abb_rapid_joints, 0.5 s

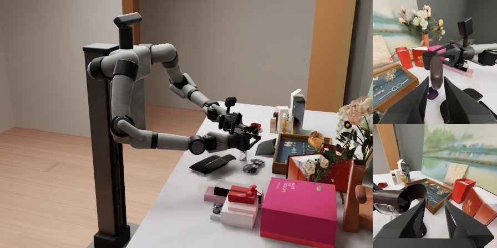R joints -15 35 -30 -96 30 -9 -21, 616 -42 179, 65 76 -2, 75 -65 8, 41. L joints -3 51 -31 -122 33 -3 -7, 528 44 171, 70 -71 -7, -71 -70 0, 32. Torso joints 598. Base. Camera 972 -1629 818, -36 87 -34, 93 38 0
T_ROB_R: MoveAbsJ [-14.8,34.8,-30.1,-96.3,29.7,-9.2,-21.5], vmax, fine, tool0;
T_ROB_R: g_MoveTo 41.4;
T_ROB_L: MoveAbsJ [-2.7,50.9,-31.0,-121.7,33.4,-3.5,-7.4], vmax, fine, tool0;
T_ROB_L: g_MoveTo 31.5;
Set_torso [597.8];
Set_base [0.0,0.0,0.0];

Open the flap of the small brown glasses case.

T_ROB_R: MoveAbsJ [-16.7,28.4,-30.1,-91.8,26.9,-8.2,-21.8], vmax, fine, tool0;
T_ROB_R: g_MoveTo 41.2;
T_ROB_L: MoveAbsJ [-2.7,50.9,-30.9,-121.7,33.4,-3.5,-7.2], vmax, fine, tool0;
T_ROB_L: g_MoveTo 25.0;
